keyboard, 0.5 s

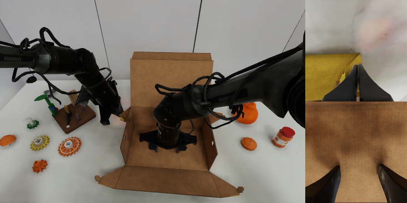R 38 476 286, 2 98 17, 100 0 -8, 59. L -120 408 377, 29 95 12, 0 -12 99, 0. Camera 491, -1 68 73, 100 2 0

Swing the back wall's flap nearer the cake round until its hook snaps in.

R> f1 L> d26 r3 s17 i1 e3 l4
